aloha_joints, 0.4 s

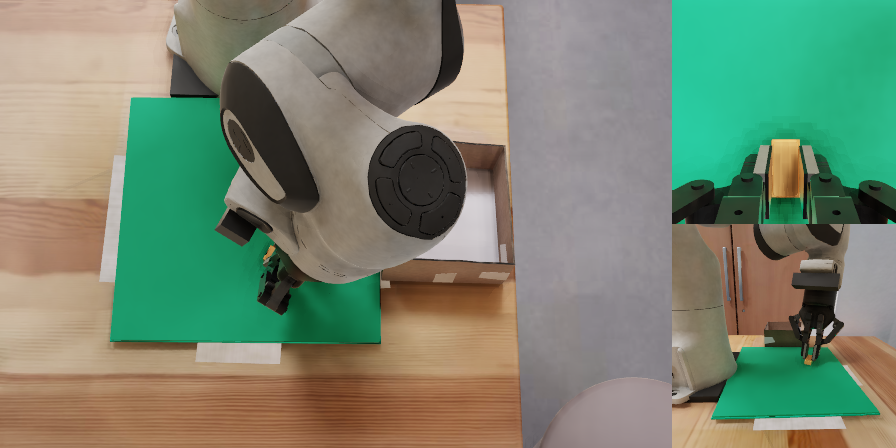R joints -22 -5 40 -172 -25 152 112, 235 41 27, -15 -31 -94, -90 43 0, 14. Camera 517 98 896, -34 -1 -94, -3 100 0
[-0.382, -0.083, 0.695, -3.004, -0.441, 2.656, 1.952, 0.16]

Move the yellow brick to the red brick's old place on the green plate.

[-0.440, -0.096, 0.635, -2.926, -0.445, 2.593, 1.823, 0.00]
